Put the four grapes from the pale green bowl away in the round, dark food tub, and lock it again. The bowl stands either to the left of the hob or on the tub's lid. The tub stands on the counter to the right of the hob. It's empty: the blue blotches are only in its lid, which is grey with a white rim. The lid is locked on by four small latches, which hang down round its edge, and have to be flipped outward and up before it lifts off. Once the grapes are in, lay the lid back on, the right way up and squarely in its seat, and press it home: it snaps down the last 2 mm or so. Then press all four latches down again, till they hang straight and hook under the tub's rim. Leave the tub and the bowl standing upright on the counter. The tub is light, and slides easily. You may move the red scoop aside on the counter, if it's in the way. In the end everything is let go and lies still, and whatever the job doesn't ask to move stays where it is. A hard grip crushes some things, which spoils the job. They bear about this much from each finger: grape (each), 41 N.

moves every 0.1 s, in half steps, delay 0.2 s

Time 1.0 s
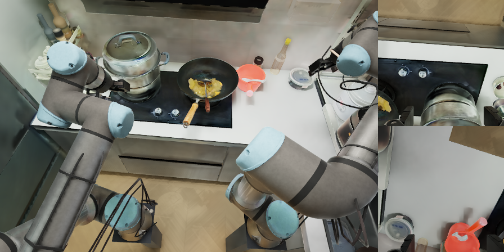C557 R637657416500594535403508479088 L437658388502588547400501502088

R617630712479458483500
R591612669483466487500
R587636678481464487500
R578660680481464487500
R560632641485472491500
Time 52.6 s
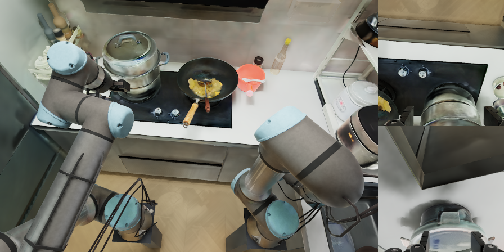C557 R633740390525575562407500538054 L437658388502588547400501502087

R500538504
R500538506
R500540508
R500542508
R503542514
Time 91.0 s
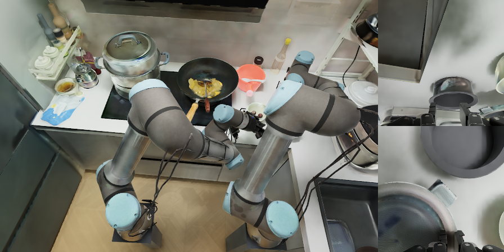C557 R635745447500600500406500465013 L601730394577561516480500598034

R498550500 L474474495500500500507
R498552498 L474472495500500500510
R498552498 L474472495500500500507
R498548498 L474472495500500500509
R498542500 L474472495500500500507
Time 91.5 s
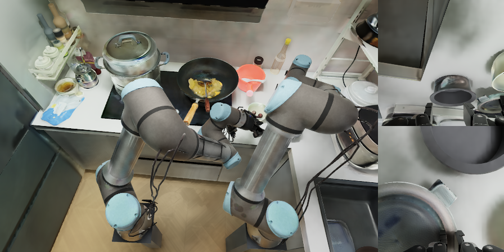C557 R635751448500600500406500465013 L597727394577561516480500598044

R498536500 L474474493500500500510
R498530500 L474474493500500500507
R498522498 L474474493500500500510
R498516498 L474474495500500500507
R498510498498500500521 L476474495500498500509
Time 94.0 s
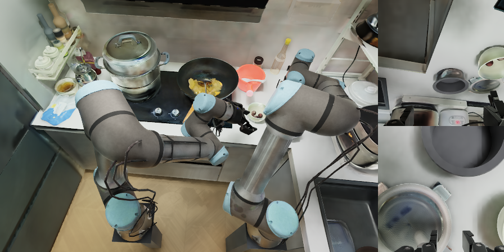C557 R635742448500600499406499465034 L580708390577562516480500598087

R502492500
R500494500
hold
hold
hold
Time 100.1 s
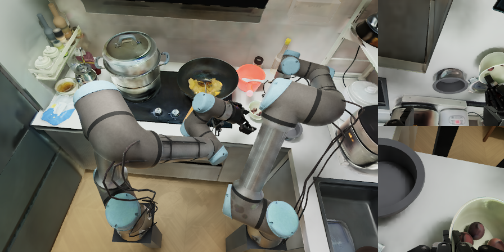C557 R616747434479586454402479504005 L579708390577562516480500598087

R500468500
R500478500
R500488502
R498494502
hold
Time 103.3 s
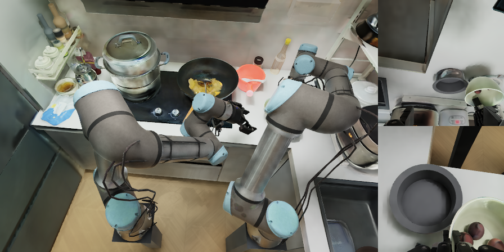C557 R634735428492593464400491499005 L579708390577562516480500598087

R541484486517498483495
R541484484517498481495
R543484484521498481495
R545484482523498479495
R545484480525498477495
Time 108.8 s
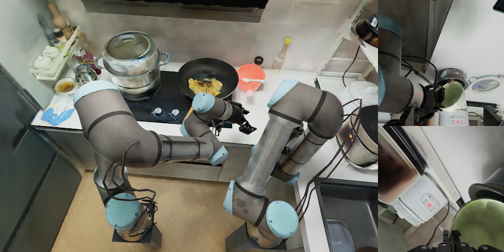C557 R648731402580516558450572549006 L579708390577562516480500598087

hold
hold
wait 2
R506494508490498507495
R513488515483498515495
R517482519475498521495
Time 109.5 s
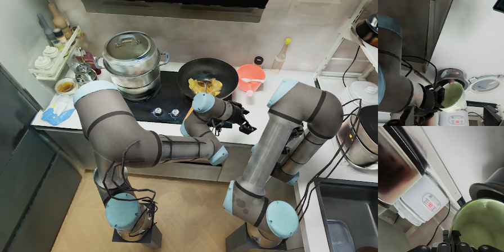C557 R648730402580516558451572549006 L579708390577562516480500598087

R521480523471500526495
R523478525468500530495
R523480525464500532495
R525482527462500536495
R525486527458500538495
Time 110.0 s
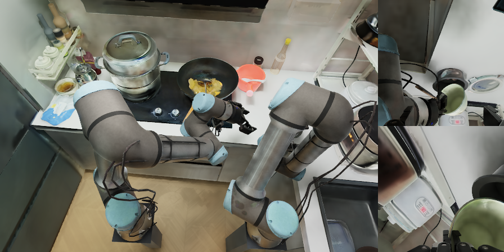C557 R650728405577531555443572540005 L579708390577562516480500598087

R528488529456500540495
R526492529452500543495
R526492529450500545495
R521496527450500547495
R517498525450502547495
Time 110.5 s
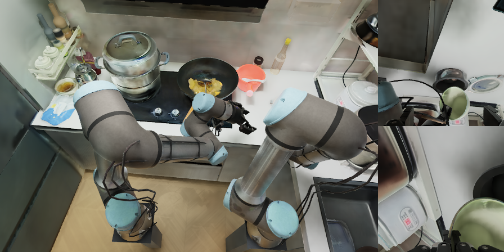C557 R655727410568557545429566524005 L579708390577562516480500598087

R511500525450502547495
R505502524450502547495
R495504526450502547495
R489506527450502547495
R480506529452502545495
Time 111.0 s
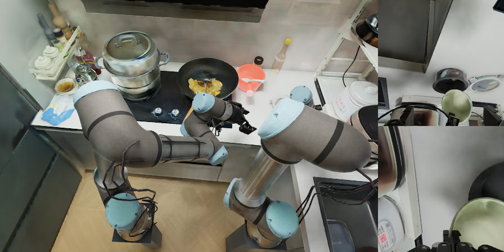C557 R657727415552581526415551509005 L579708390577562516480500598087

R474510529454502542495
R466510530458502538495
R463512528460502536495
R463512526464502532495
R461512524468502530495
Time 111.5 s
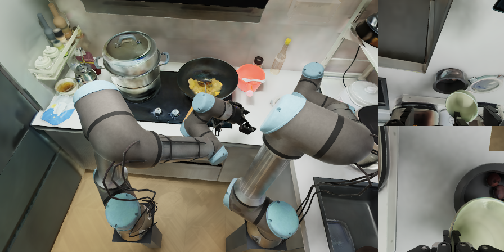C557 R655728419532595504405532500005 L579708390577562516480500598087

R459512522470502530495
R457512520471502528495
R459512518475502525495
R459512518475502523495
R459514518477502523495
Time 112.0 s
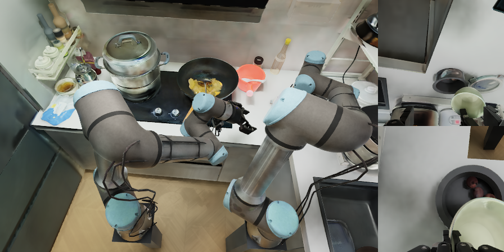C557 R649730423516598487401516497005 L579708390577562516480500598087

R457514518477502523495
R459514516479502521495
R459514516479502521495
R459516514481502519495
R457516514481502519495
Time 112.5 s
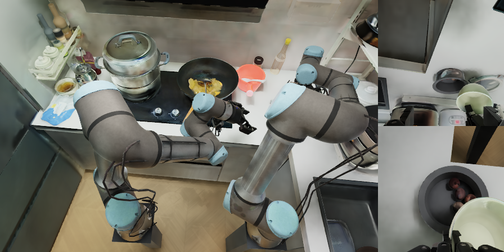C557 R643732425504597476400504497005 L579708390577562516480500598087

R455518514481502519495
R461516512485502515495
R461516512485502515495
R461516512487502513495
R459518512487502513495
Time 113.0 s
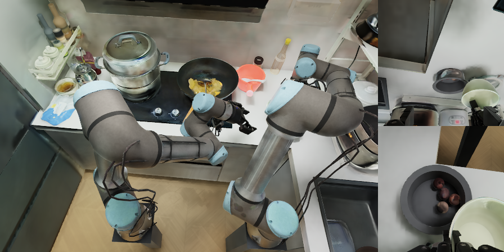C557 R637734428495594466400494498005 L579708390577562516480500598087

R457520512487502513495
R455520512487502513495
R461518512489502513495
R461518512491502511495
R463520512492502508495
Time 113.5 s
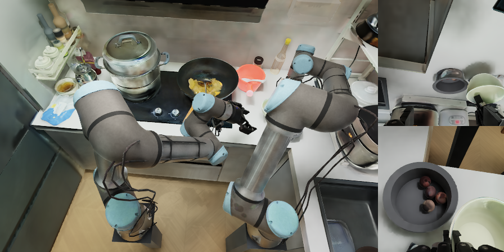C557 R631737429489591460401487500005 L579708390577562516480500598087

R461522512494502506495
R459524512494502506495
R457524512494502506495
R457524512494502506495
R457524512494504506495
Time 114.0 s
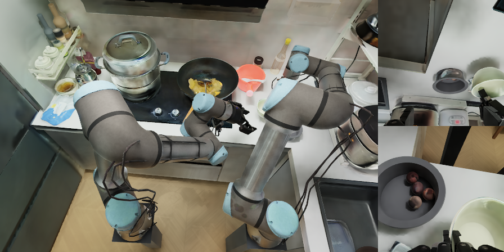C557 R625740431484589457401483501005 L579708390577562516480500598087

R457524512494504506495
R464520510496502504495
R470522508
R476524507496502504495
R482532505
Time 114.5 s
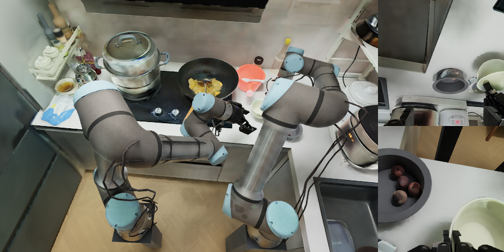C557 R619743433481587455402480503005 L579708390577562516480500598087

R486540505
R492534502
R494532500
R496532498
R498528498
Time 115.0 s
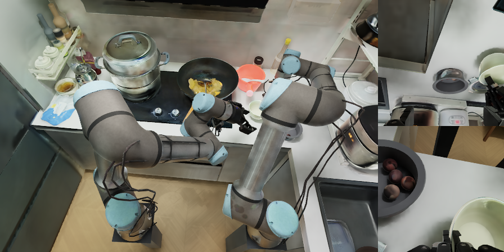C557 R616747434480586454402479504005 L579708390577562516480500598087

R498526500
R498520500
R498514500
R498508500500500500529
R498506498500500500529
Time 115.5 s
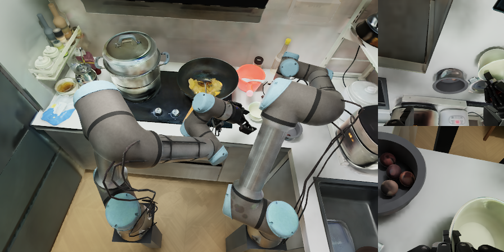C557 R616751434480586454402479504005 L579708390577562516480500598087

R498504498500500500529
R500502500500500500529
R502490506500500500515
R505478512
R507466516
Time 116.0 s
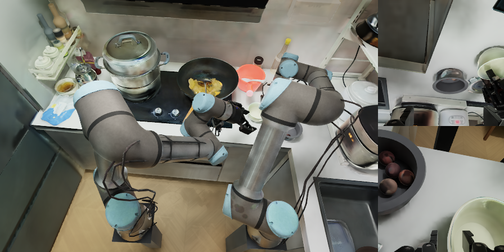C557 R616752434480586454402479504034 L579708390577562516480500598087

R509460520
R509460518
R507458516
R507456514
R505454510
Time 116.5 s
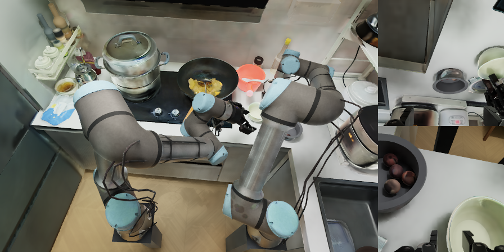C557 R617748436480586454402479504034 L579708390577562516480500598087

R504452508
R502452504
R502460504
R502470502
R502480502
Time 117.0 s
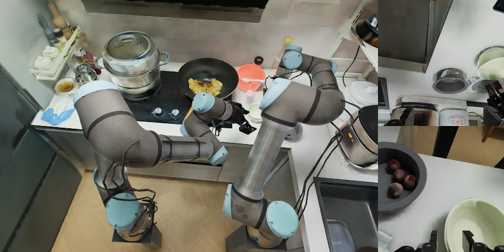C557 R617742437479586454402479504034 L579708390577562516480500598087

R500486502
R500490500
R500490500
R500492500
R500494500
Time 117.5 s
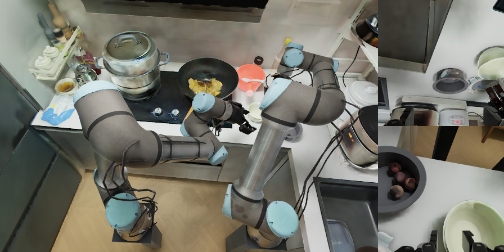C557 R618740437479586454402479504034 L579708390577562516480500598087

hold
hold
hold
hold
hold
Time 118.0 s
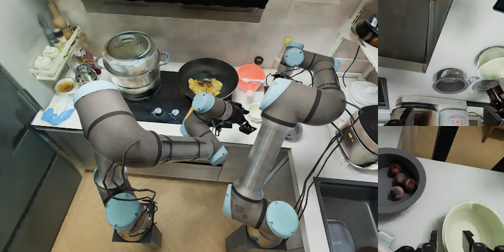C557 R618739437480586454402479504034 L579708390577562516480500598087

R504504504504498500500
R515510513512492499500
R529514526528484499500
R546518542542474496500
R563516553556466491500
R571510558563460487500
R577500558565458483500
R575490554563458481500
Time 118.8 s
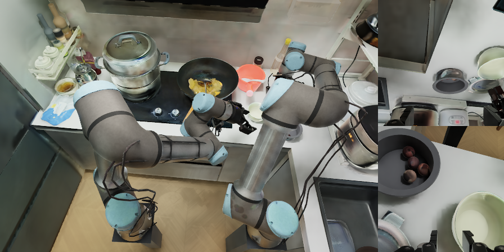C557 R622741442485593467402481492034 L579708390577562516480500598087

R566484545555462481500
R552484531543470484500
R533488520527480489500
R519492511516488493500
R510496505508494496500
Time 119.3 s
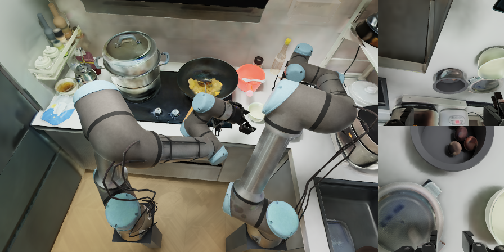C557 R632740450497600495405496468034 L579708390577562516480500598087

R506498502
hold
hold
hold
hold
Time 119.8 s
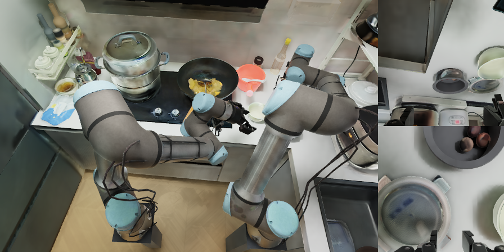C557 R634739451500600500407500464034 L579708390577562516480500598087

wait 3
R500512498
R502524494
R502536492
R503544490
R503550490
R503552490
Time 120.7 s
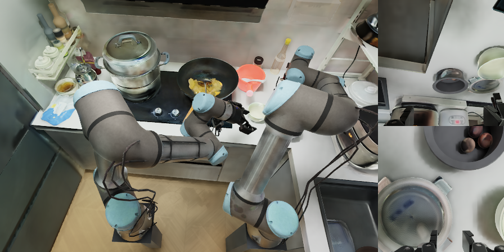C557 R634741450500600500407500464034 L579708390577562516480500598087

R503552490
R503552490
R502542492
R502542492
R502542494
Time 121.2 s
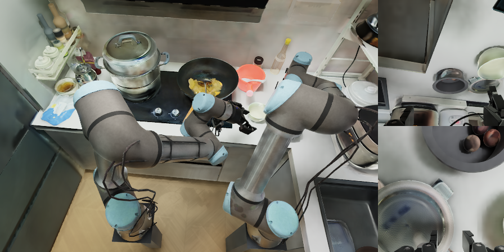C557 R635748449500600500407500464034 L579708390577562516480500598087

R502542494
R502544496
R500546498
R500542498
R500538500
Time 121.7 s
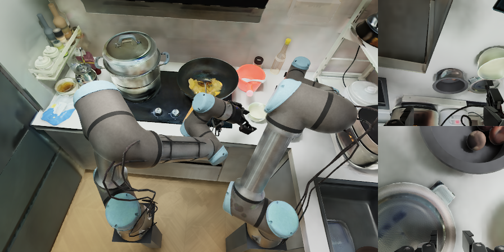C557 R635754448500600500407500464034 L579708390577562516480500598087

R498528500
R498518500
R498512500
R498508500
R498506500500500500466
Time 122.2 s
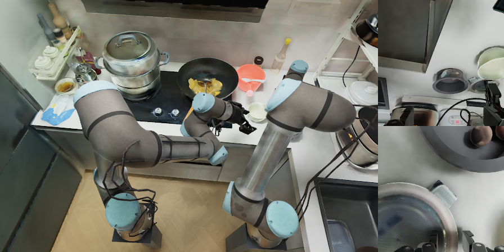C557 R635758448500600500407500464034 L579708390577562516480500598087

R498504500500500500466
R500504500500500500466
hold
R498502498500500500482
R498502498500500500487
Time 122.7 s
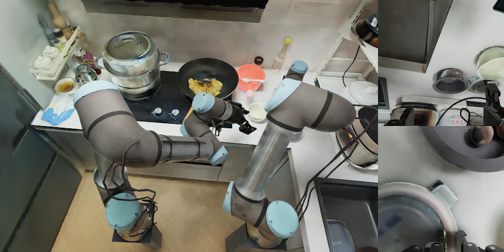C557 R636759448500600500406500465016 L579708390577562516480500598087

R498490498500500500487
R498478498500500500487
R498470498
R500460500
R500452502
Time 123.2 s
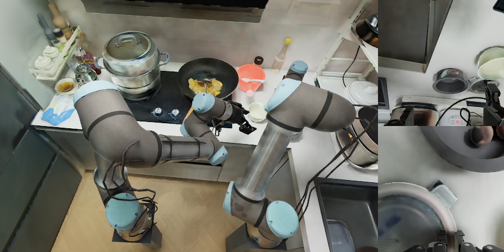C557 R635758448500600500406500465013 L579708390577562516480500598087

R502448502
R500446502
R500444502
R500444502
R500442502
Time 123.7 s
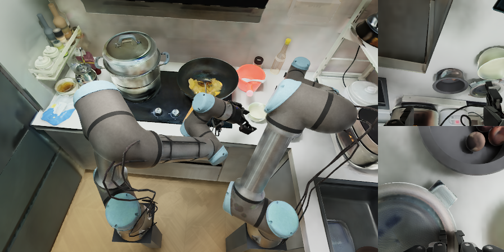C557 R635752447500600500406500465013 L579708390577562516480500598087

R500442502
R502452502
R502464502
R502476502
R500484502
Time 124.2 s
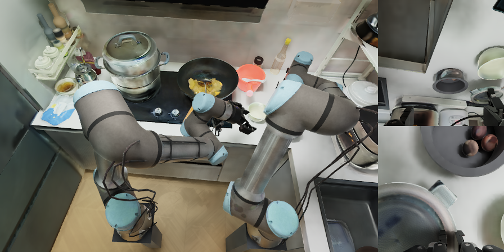C557 R635745447500600500406500465013 L579708390577562516480500598087

R500490502
R500492500
R500496500
hold
hold
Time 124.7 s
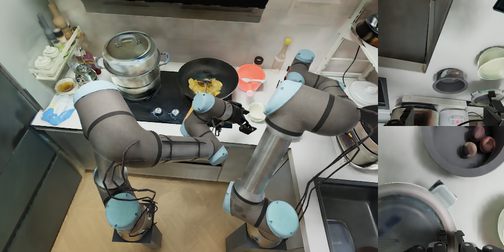C557 R635743448500600500406500465013 L579708390577562516480500598087

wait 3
R497502488
R495502476
R494502466
R494500464
R494500460
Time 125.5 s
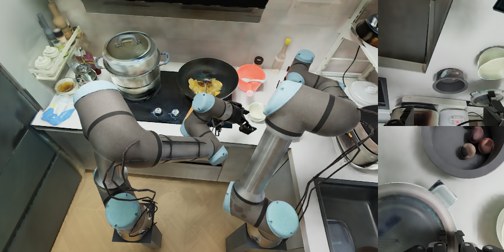C557 R635743446500600500407500464013 L579708390577562516480500598087

R492500456
R492498454
R491498452
R491498452
R491500452
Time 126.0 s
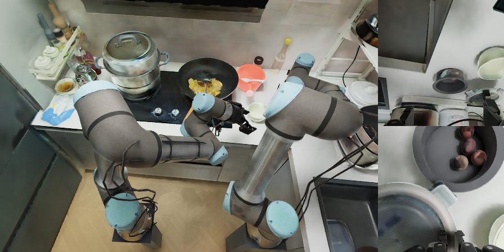C557 R634743440500600500407500464013 L579708390577562516480500598087

R489500450
R489500450
R492500460
R492500460
R492500460
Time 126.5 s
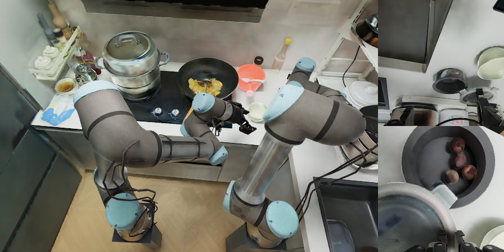C557 R632743433500600500407500464013 L579708390577562516480500598087

R492500456
R492498454
R491498452
R491498452
R491500452
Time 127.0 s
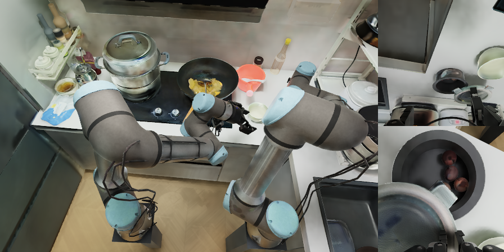C557 R631743427500600500407500464013 L579708390577562516480500598087

R491500452
R492500460
R492500460
R492500460
R492500456
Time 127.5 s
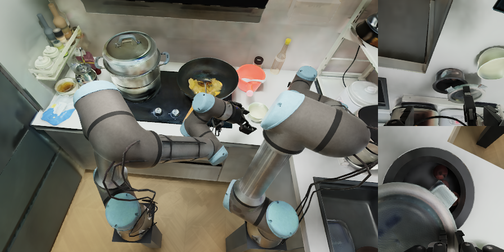C557 R629743420500600500407500464013 L579708390577562516480500598087

R492500454
R491500452
R491500452
R491500452
R489500452
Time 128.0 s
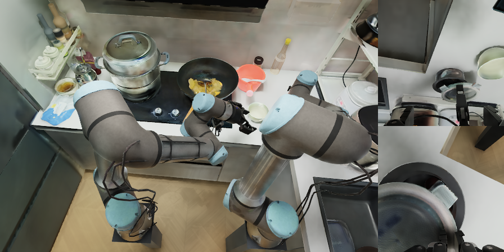C557 R628743413500600500407500464013 L579708390577562516480500598087

R492500460
R492500466
R494502470
R495504476
R497508482
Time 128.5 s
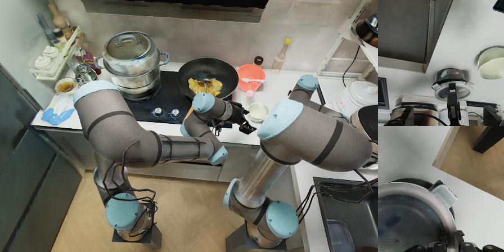C557 R627743407500600500407500464014 L579708390577562516480500598087

R497512488
R500516494
R500518496
R500520498
R500516498
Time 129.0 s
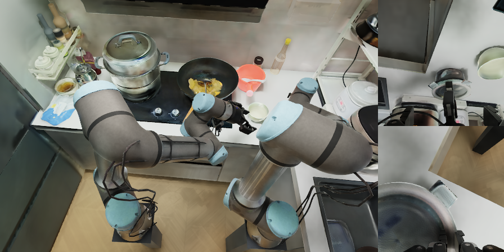C557 R626744404500600500407501464014 L579708390577562516480500598087

R500510500
R500506500
R500504500
R500504500498500502517
R500502500498500502517
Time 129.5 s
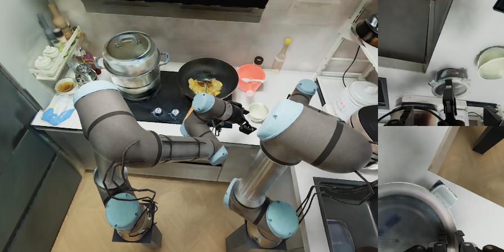C557 R626746404501600500407501464014 L579708390577562516480500598087

R500502500500500500517
R500500500500500500517
R502488500500500500508
R502476500
R506468502500500500493
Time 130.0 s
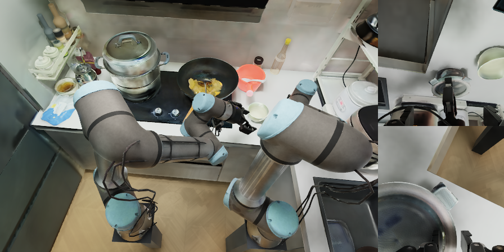C557 R626746404500600500407500464030 L579708390577562516480500598087

R510462503500500500493
R516460507500500500470
R522458509500500500470
R527458511500500500476
R529458511502500500478
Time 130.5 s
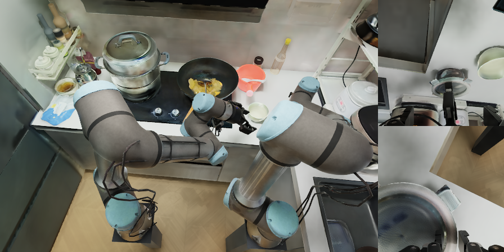C557 R627742405500600499407499464024 L579708390577562516480500598087

R526464509502500500493
R518472507
R512482505
R506488504
R504492502
